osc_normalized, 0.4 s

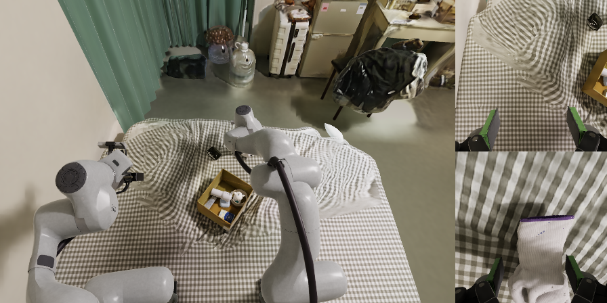R 721 -156 52, 9 -9 -99, 28 -95 12, 82. L 351 320 412, 48 1 -88, 1 -100 -1, 88. Camera -90 -16 1215, 56 -3 -83, -3 -100 1

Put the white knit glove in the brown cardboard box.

[-0.001, 0.002, 0.000, 0.000, 0.000, 0.000, -0.88, 0.000, 0.000, 0.000, 0.000, 0.000, 0.000, -1.00]
